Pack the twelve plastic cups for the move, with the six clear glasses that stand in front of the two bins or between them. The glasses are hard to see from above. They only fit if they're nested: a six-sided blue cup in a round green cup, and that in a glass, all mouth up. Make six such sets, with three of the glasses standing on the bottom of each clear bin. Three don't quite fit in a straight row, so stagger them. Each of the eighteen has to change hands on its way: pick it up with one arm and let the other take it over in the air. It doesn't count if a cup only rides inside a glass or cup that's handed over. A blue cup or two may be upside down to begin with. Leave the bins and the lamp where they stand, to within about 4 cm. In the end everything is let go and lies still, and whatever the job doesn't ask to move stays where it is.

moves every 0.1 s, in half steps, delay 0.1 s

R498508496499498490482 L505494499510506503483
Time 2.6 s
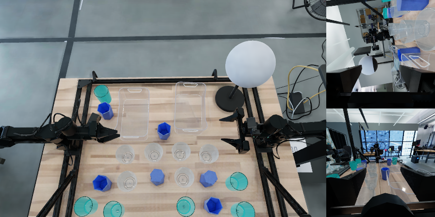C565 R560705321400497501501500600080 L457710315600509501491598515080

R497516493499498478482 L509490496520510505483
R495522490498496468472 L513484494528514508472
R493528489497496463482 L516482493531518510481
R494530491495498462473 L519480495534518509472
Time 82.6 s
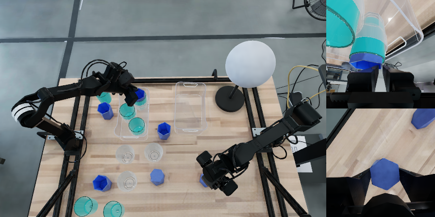C565 R553741277476595479437501577055 L469725381561572534449502586021

R500498500500500500460
R501500498499500502460
R499500497499500502460
hold
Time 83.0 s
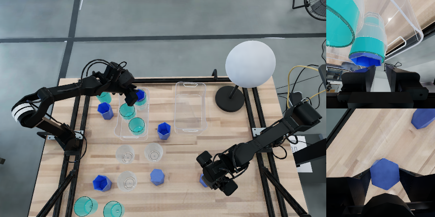C565 R553741277476595479437501577055 L469725381561572534449502586022

R500478500 L492480498
R500458500 L486464492
R497428505501500505490 L489446479497502489500
R491410511502502508490 L496440467494502480500
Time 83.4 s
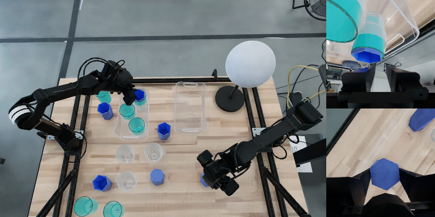C565 R553734277475595479437501578055 L467719379562571534449504586022

R484412518503502518490 L504452463493502477505
R480426525503504523490 L506466466494502480505
R480440525504504524490 L508478472494502482500
R474444531504504528490 L511474467493502477500
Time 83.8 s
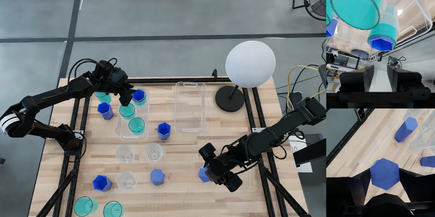C565 R549718282462591482439491579055 L468711372572562530451515586026

R470444538505504534490 L514472462492504471500
R481466528505504522490 L508482475494502482500
R481470528505506522490 L508482475494502482500
R474464531505504531490 L509476466493502477500
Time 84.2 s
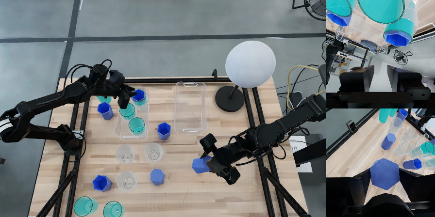C565 R544711287447584486444478580055 L470707367581553527455525586026

R466458540505506538490 L513472459490504470500
R467462543508506537490 L514474457491504469500
R468466541508506537490 L513474459491502469500
R467466543507506539490 L514474457490504470500
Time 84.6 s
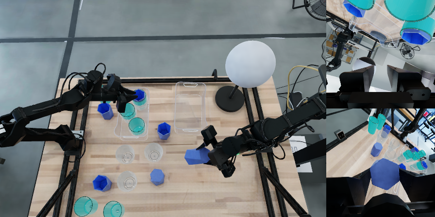C565 R537703296426567492455460580055 L474702358591536522464540584026

R469470544506506536490 L513474459490504470500
R468470541506506536490 L512474461490504470500
R469474540508506537490 L513474459490502470500
R469474540507504539490 L515474460490502470500
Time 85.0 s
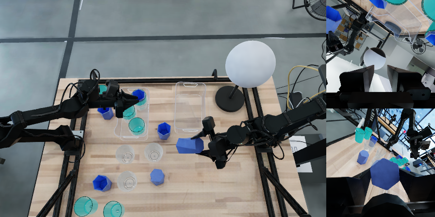C565 R529697304411546497470447580055 L477697350597518518475552582026

R470472542507504539490 L515472460491502469500
R470472542507506539490 L514474462491502469500
R471474541506506536490 L513474459490504470500
R471476541506506536490 L514472462490504470500
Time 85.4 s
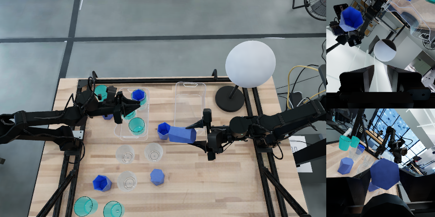C565 R522691313402521503489438577055 L481692341599499516488561578026

R471474541507504539490 L517474461490504470500
R471474541507504539490 L516474463490502470500
R474476538507504535490 L516472463491502473500
R479478531506504529490 L515476472493502477500
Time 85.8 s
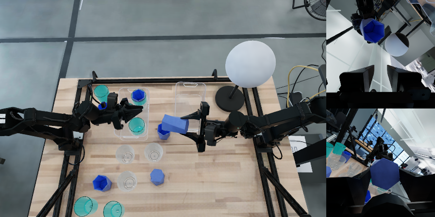C565 R516686321400495506508434575055 L485686333597480515502567574026

R484484523504504524490 L513482475494502482500
R487488518502502520490 L514484485495500485500
R491490515502502515490 L513486489496500491500
R493492512502502513490 L513488494497500493500
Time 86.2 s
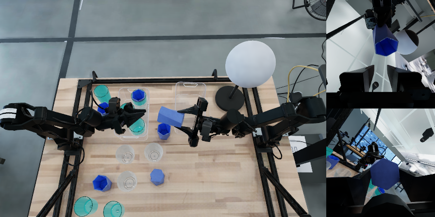C565 R513684325402481508519435573055 L488682330594471515510568572026

R492492509503500511490 L510490495499500495500
R495494509502500508490 L508492495499500495500
R496492507503500507490 L508492495
R496494507501502505490 L508494495498502496500
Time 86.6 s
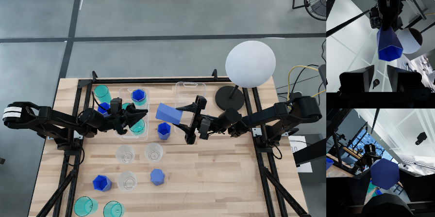C565 R511682327404475508523435573055 L490681329594468515512569572026

R496494507500500507490 L508494495
R497494505500500507490 L507496497498500496500
R498496503 L504494498
hold
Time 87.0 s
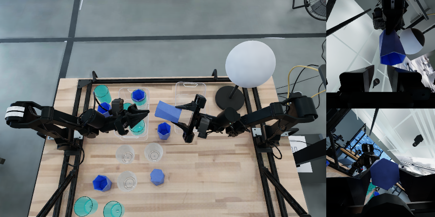C565 R510681328405471509526435572055 L491680328593466515514569571026

hold
hold
L516492500499498502500
L529482502498496503500
L537482504
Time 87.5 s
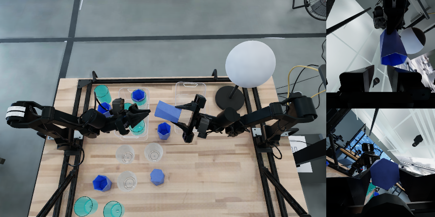C565 R510681328405471509526435572055 L494678328593467517512570570026

L538486507
L526490507500500500492
L517494503500500500492
L509498501500500500477
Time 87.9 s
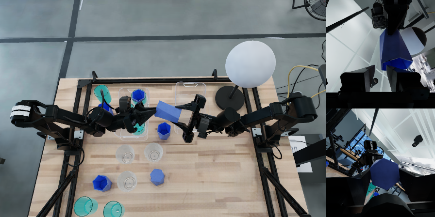C565 R510681328405471508526435572055 L499676329593468517511570570019

L504502500499500502481
L500502500499500502493
hold
hold
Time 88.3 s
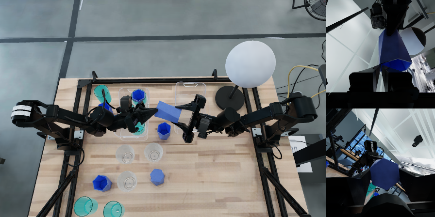C565 R510681328405471508526435572055 L500676329593468518511570570003

hold
R500502500500500500526
R500502500500502500526
R500500500500500500522
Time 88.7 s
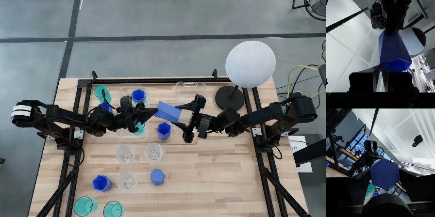C565 R511681328405471508526436572075 L500676329593468518511570570003

hold
hold
hold
hold
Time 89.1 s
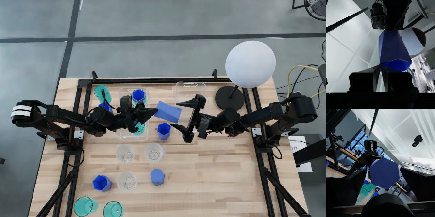C565 R510681328405471508526435572079 L500676329593469518511570570003

R515504498
R528508496
R541514494498502496500 L488508497
R545518495494504494500 L474518493
R525526497486510489483 L462528493505502508498
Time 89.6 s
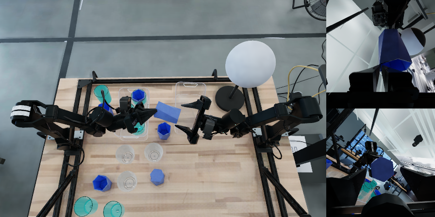C565 R518684327404473510525436573079 L497678328593469517511570570003

R503532499477514484483 L458532493510504515498
R489530498473516483473 L465530495515506525498
R487530499473516483482 L475524494519510530498
R484530500474516482472 L480520497521510531498
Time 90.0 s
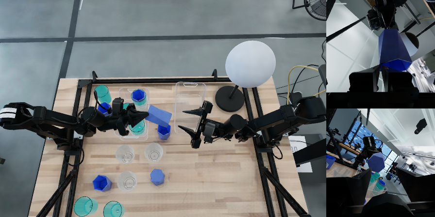C565 R517690326404487523526446580047 L490684328598482511503565576003

R483530501474516482481 L485520498520510533498
R483530501475516483489 L487518499520508533498
R481530500475516483500 L487516499520508533498
R482530499474516482500 L488516497521508531498
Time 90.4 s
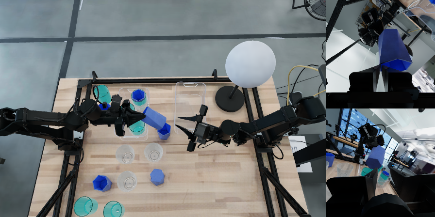C565 R514697326406504535530456585028 L486688328600504504495554584003

R482530499474516482500 L488514500521510531498
R483528501474516484500 L490516501520510533498
R482528499475516483500 L488514500518508532498
R482530499474516482500 L487514499519508530498
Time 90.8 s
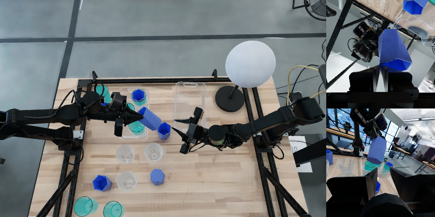C565 R511703326412522543535467588028 L483691328597526498491541591003

R484530500474516482500 L488514500521510531498
R482530499474514484500 L489516503520508533498
R482528499475516483500 L488518500520510533498
R482530499475516483500 L487518502520508533498
